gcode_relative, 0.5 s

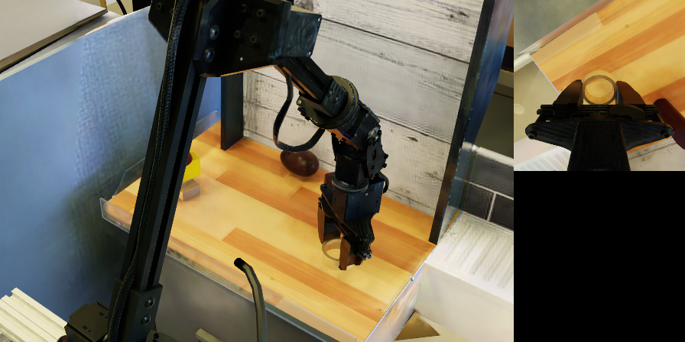R 313 -2 57, -1 1 -100, 47 88 0, 39. Camera -185 -262 601, 62 48 -62, 61 -79 0

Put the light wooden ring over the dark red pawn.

G91 G1 X-3.2 Y54.3 Z37.3 A0.0 B0.7 C-19.2 S33.2
